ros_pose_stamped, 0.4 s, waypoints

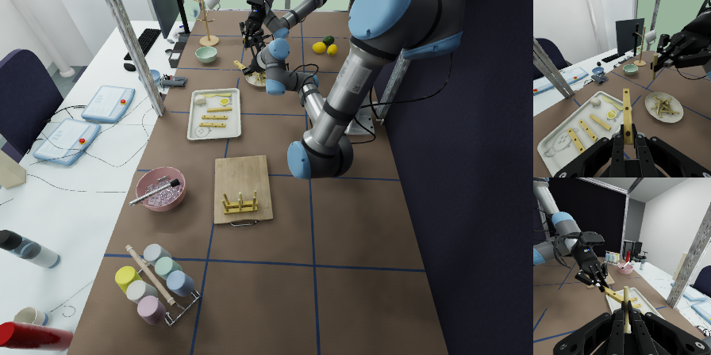R 518 -172 312, 35 86 -37, 94 -33 12, 8. L 495 -23 248, 46 -56 -69, -77 -63 0, 18. Camera 357 1109 1015, 3 -57 -82, -100 -4 -1
right_pose: {position: {x: 0.5183, y: -0.1720, z: 0.3119}, orientation: {x: -0.655, y: -0.507, z: -0.484, w: 0.282}}
right_gripper: {position: 0.0084}
left_pose: {position: {x: 0.4946, y: -0.0235, z: 0.2478}, orientation: {x: 0.830, y: -0.393, z: 0.358, w: 0.168}}
left_gripper: {position: 0.0179}

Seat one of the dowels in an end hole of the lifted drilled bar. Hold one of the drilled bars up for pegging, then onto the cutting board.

right_pose: {position: {x: 0.5505, y: -0.1107, z: 0.3115}, orientation: {x: -0.672, y: -0.420, z: -0.516, w: 0.325}}
right_gripper: {position: 0.0000}
left_pose: {position: {x: 0.4940, y: -0.0234, z: 0.2486}, orientation: {x: 0.830, y: -0.393, z: 0.359, w: 0.168}}
left_gripper: {position: 0.0000}
